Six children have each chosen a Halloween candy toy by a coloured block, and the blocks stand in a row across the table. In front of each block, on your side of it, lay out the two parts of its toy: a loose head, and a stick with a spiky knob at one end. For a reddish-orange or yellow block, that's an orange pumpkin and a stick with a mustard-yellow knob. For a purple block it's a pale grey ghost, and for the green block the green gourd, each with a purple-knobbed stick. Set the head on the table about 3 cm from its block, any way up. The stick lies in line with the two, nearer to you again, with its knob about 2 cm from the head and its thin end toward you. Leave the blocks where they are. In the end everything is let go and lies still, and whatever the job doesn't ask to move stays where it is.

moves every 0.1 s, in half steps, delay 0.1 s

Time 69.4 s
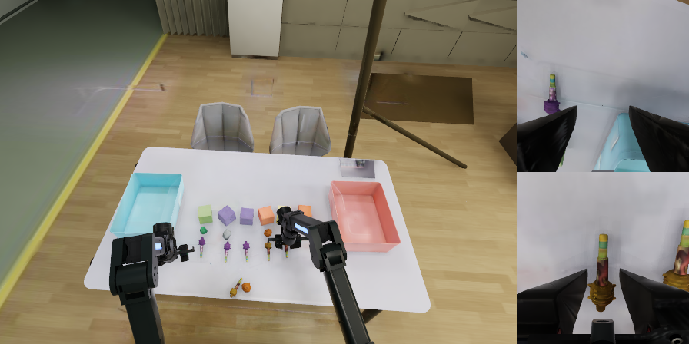C550 R535787376497600497400497499032 L423764355494597524402499480049

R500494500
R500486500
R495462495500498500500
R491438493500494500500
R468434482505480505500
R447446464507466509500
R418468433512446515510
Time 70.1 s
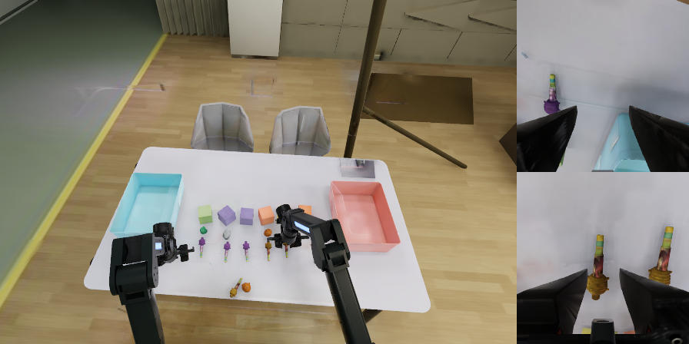C550 R532779372496600497401495491032 L423764355494597524402499480049

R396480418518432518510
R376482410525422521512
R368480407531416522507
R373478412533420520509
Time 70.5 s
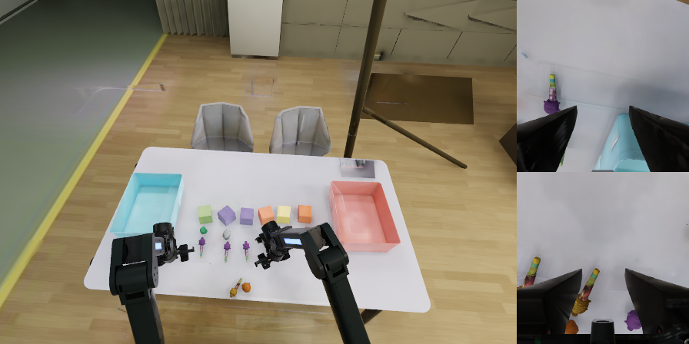C550 R515777354486599500414488450045 L423764355494597524402499480049

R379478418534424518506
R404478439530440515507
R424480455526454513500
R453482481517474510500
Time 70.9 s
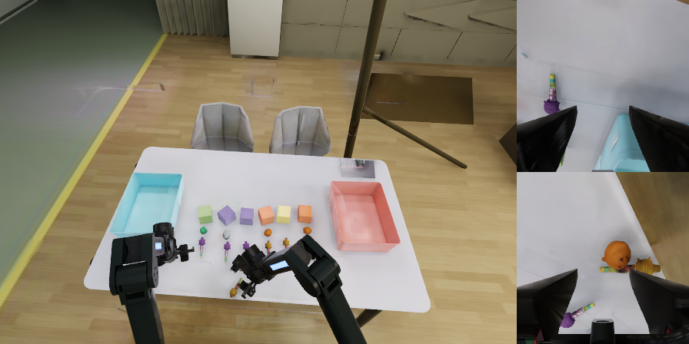C550 R497776338475597507447493416054 L423764355494597524402499480049

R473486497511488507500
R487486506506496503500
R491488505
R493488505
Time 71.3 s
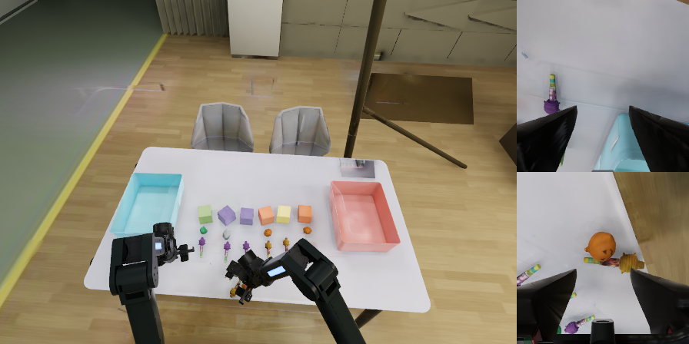C550 R493776336472596510454496411055 L423764355494597524402499480049

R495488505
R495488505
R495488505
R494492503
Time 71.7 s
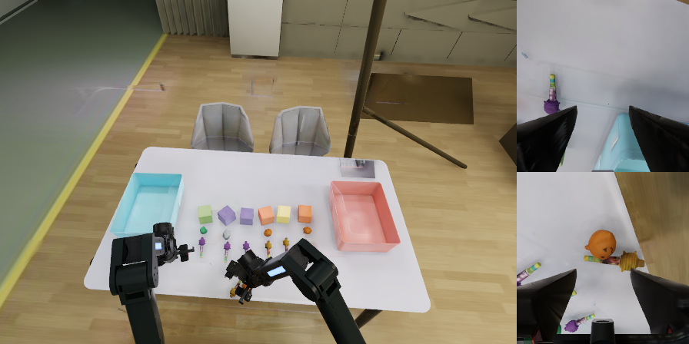C550 R493775336472595511454496411055 L423764355494597524402499480049

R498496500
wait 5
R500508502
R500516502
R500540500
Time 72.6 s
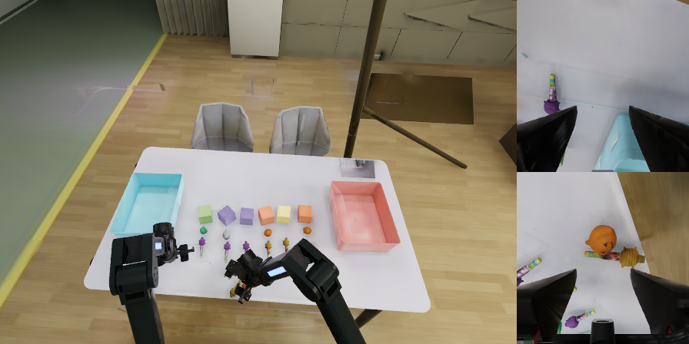C550 R492774337471595512454497411055 L423764355494597524402499480049

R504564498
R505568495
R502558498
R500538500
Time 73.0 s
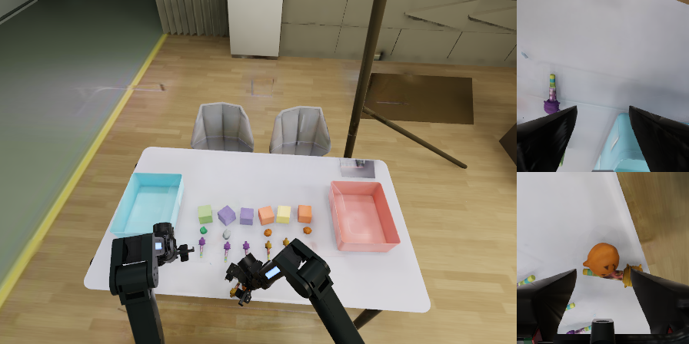C550 R492784337471595512454497411055 L423764355494597524402499480049

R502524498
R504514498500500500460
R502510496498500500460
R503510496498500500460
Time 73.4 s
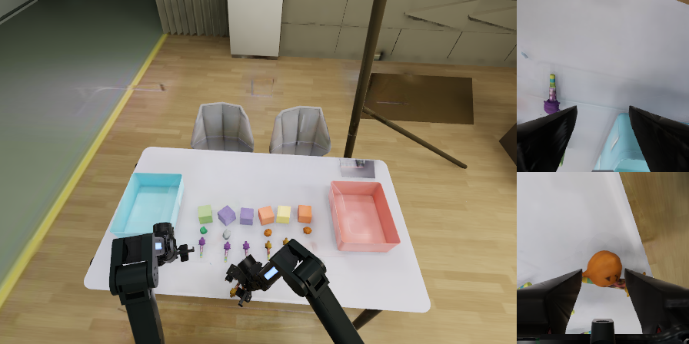C550 R492787337471595513454498411036 L423764355494597524402499480049

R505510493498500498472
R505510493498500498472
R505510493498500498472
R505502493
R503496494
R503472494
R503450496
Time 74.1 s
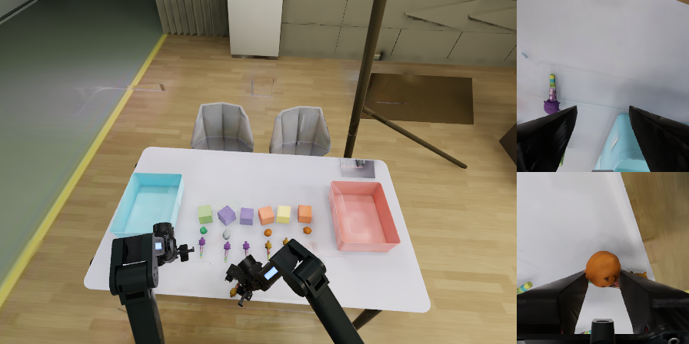C550 R492786337471595512454497411029 L423764355494597524402499480049

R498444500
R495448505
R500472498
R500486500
